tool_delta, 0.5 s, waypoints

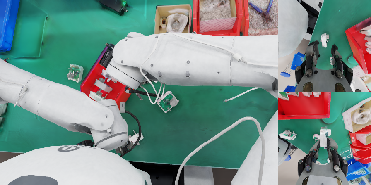R -130 665 214, -8 98 19, 54 -12 83, 22. L -230 723 15, -17 98 -11, -41 3 91, 39. Camera 850, -22 95 22, 97 23 0

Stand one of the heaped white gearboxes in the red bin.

R596477513495504500478 L495491524503502488501
